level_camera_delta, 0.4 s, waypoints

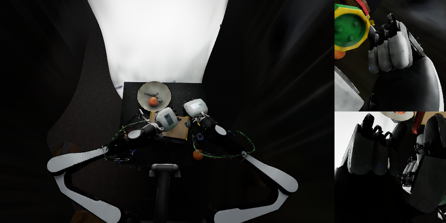R 98 1006 355, -66 75 -6, 14 5 -99, 30, tips 40 99 68, 43 47 77, 23 76 1, 39 72 -12, 53 71 -25. L -4 1013 335, 21 98 -7, 81 -14 57, 65, tips 31 -117 78, 35 -29 88, 15 -76 10, 30 -76 -4, 44 -76 -15. Camera 1184, 1 93 37, 100 -1 0

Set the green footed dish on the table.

R443505515497509469508i500499500 L392479557510481490456
